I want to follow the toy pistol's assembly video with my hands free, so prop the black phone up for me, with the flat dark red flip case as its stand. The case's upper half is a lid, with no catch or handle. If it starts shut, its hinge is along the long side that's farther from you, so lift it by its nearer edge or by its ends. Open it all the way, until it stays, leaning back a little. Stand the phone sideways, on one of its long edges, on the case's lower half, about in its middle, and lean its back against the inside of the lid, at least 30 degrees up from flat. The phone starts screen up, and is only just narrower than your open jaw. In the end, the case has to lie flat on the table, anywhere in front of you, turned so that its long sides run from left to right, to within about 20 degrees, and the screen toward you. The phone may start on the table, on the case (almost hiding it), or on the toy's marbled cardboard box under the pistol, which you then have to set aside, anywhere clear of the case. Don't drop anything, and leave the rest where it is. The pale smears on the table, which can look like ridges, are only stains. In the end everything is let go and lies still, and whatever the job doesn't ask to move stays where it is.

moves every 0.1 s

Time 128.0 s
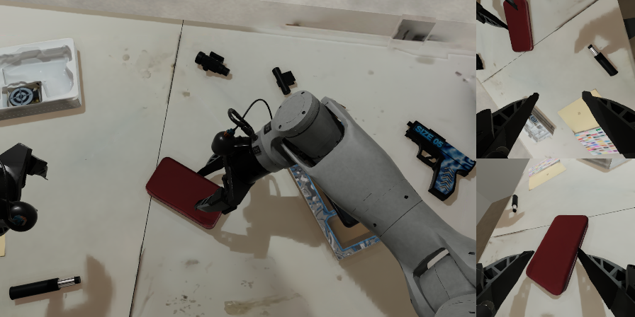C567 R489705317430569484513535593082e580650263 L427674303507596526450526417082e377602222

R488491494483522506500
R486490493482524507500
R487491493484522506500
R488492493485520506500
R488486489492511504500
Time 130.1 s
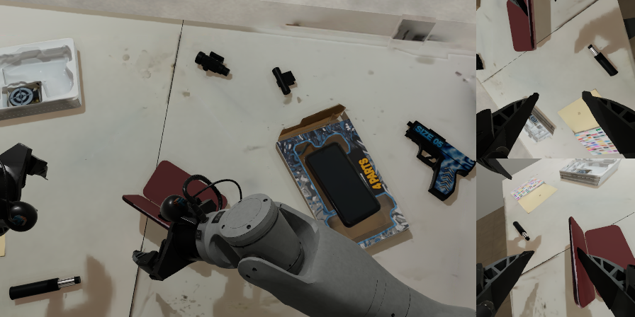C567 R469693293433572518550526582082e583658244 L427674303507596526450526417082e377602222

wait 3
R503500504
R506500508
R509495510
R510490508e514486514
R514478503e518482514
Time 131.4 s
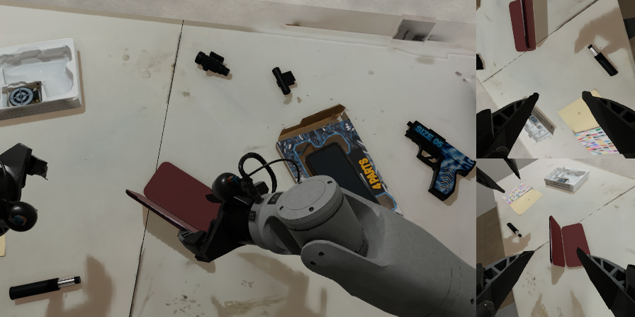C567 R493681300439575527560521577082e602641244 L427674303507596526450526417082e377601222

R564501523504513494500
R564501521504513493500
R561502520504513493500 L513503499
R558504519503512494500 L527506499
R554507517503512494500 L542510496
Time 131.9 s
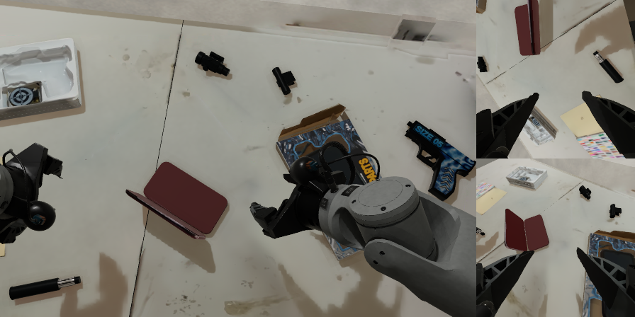C567 R523682311455578544578510562082e616618235 L435675304508596527452528417082e378595230

R552509516503513493500 L550512495499503501500
R553515516502509495500 L552514493498504502500e521472564
R556520518502506496500 L552515494498504502500e526488563
R556530517501506496500 L556517492498504500500
R549536514500505497500 L555516493498503500500
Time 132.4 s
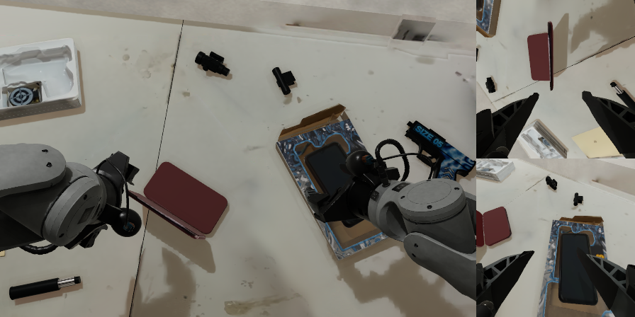C567 R549692320467578552586503551082e619604232 L462680303507596527450527418082e389583260

R540533510500504497500 L546513494
R532526509501504498500 L539511495
R517514505 L521507497
R507505502 L507503498
R501500502
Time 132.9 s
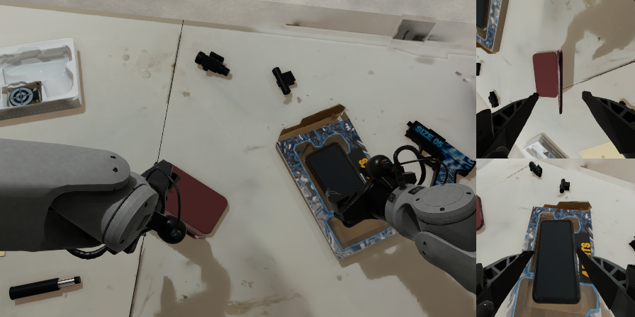C567 R558700322470579554588501548082e618607232 L474684302508596525448526418082e398586273

R502499502
R502499501
R502499501
hold
hold
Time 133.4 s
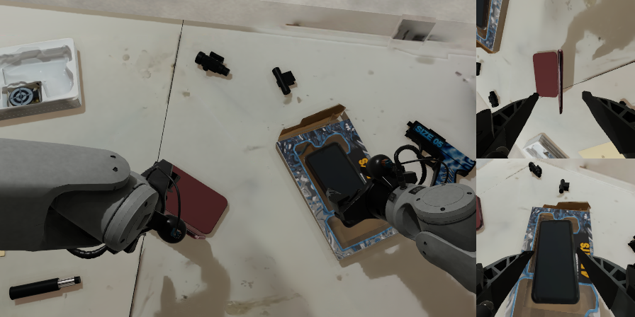C567 R559700323470579554588500548082e618607232 L474684302508596525448526418082e399586274

L501513501500501500465
L501526501500502500465
L501532500499501501465
L502530501499500501482
L502517501500500500460
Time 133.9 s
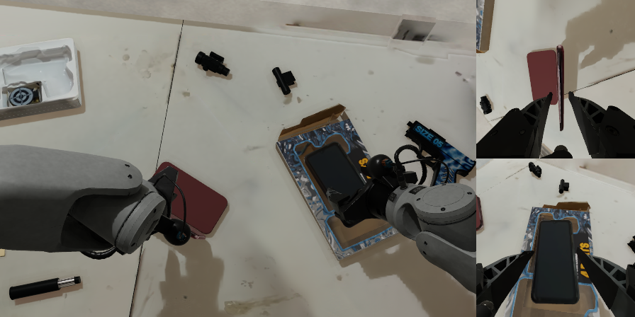C567 R559700323470579554588500548082e618606232 L475695304508596526447526419026e402592277

L500506498499500500466
L500501500500500500482
L500500500500501500492
L500500500500501500492
L500500500500500500492
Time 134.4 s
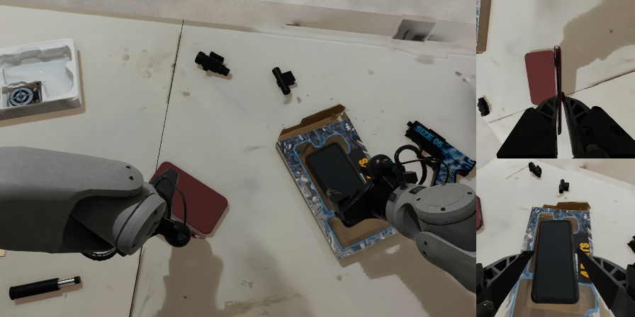C567 R559700323470579554588500548082e618606232 L475696303508596525447526419008e402592277

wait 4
L499498502500504500492
L497495503500508500492
L494494508501516500492
L492495512501522500492
L489496516501523501492
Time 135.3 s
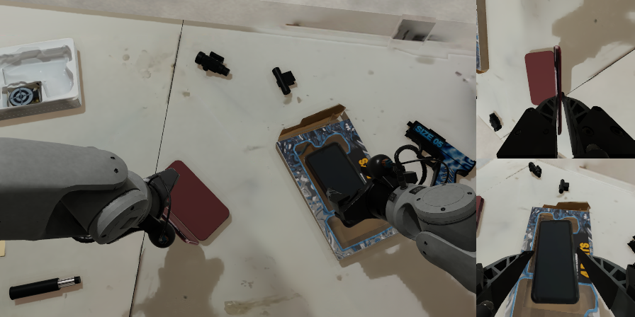C567 R559700323470579554588500548082e618606232 L474695305515597521427525437008e400587275

L490497516502523501492
L492498517502523500492e494496493
L493498516501523500492e495500495
L494498517501522500492
L495498516501523500492
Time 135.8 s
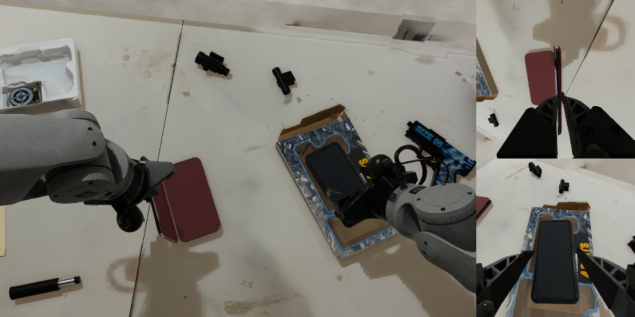C567 R559700323470579554588500548082e618606232 L471694311524596513407526476008e399584273

L496499517501523500492
L498499517501523500492
L499499517501524501492
L500499516501524501492e507507508
L502499515501523500492e507511508
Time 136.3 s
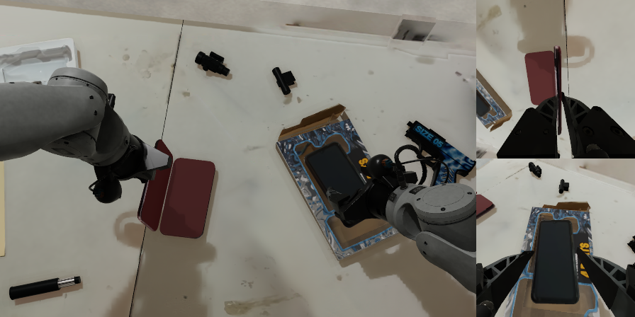C567 R559700323470579554588500548082e618606232 L470694319526596502405525520008e403585277

L504500514500523499492
L505500513500524500492
L506500514500524500492
L507500513500524500492
L507500513500523500492
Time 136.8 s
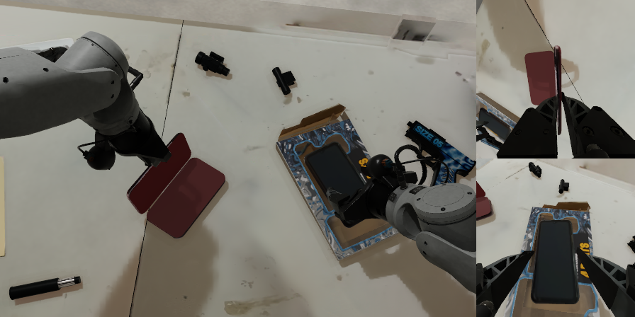C567 R559700323470579554588500548082e618606232 L471694325525596491422526556008e409589282

L508500511500523500492e529495515
L509500511500524500492e535489516
L507498512501525502492
L508498512501524501492
L509499509501524500492
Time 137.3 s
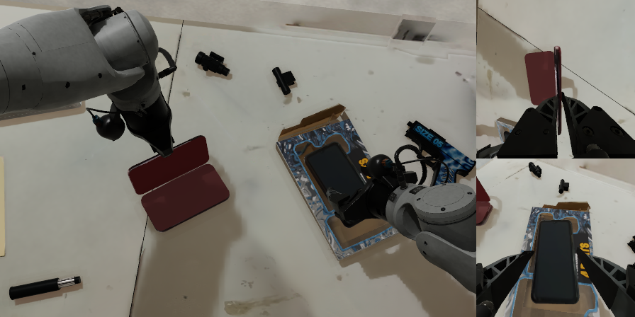C567 R559700323470579554588500548082e618606232 L476694329520596480454527585008e425587290

L508500509501524501492
L509500508501524501492e536499508
L510502507501524501492
L506502505501518502492
L504504503500511501492
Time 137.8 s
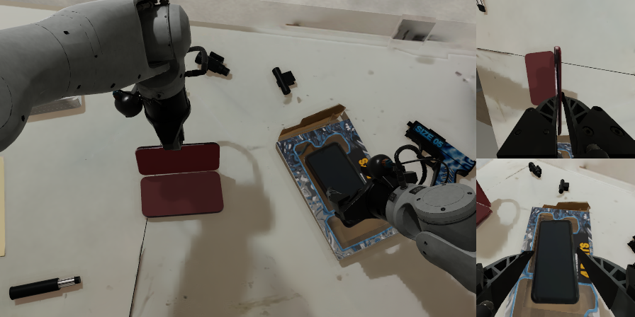C567 R559700323470579554588500548082e618606232 L480695333509596475494526596008e440587294

L502503501500505500492
hold
hold
hold
R500504501501500498500
R501508501502499495500
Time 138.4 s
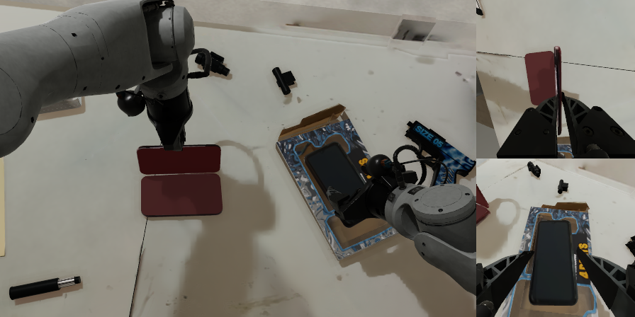C567 R559701323472579555588497548082e618608232 L481696333508596474497526597008e442588294

R499508499501499497500
R499507499
R500509500
R499510499
R499509498
